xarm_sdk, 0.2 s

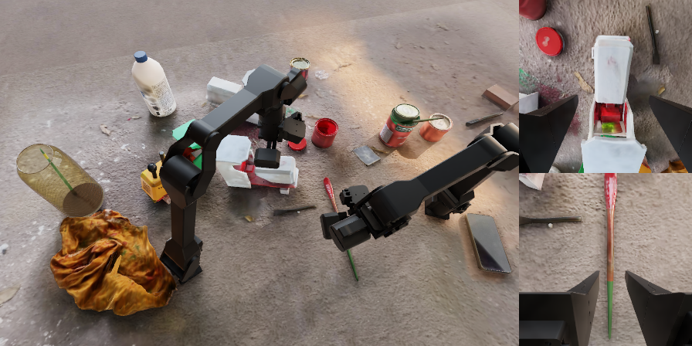R -6 -71 80, 30 -3 -95, -9 -100 0, 30. L 222 92 164, 2 -4 -100, -93 36 -4, 86. Camera -206 224 784, 50 -12 -86, -23 -97 0
right.set_servo_cartesian([-5.9, -71.4, 79.8, 180.0, -17.3, -5.4])
right.set_gripper_position(300)
left.set_servo_cartesian([222.1, 91.5, 163.6, -178.0, -1.8, -111.4])
left.set_gripper_position(847)

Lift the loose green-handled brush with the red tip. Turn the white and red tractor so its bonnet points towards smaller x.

right.set_servo_cartesian([-3.9, -72.0, 70.2, 180.0, -17.3, -5.5])
right.set_gripper_position(389)
left.set_servo_cartesian([223.1, 92.8, 151.4, -178.4, -1.2, -111.4])
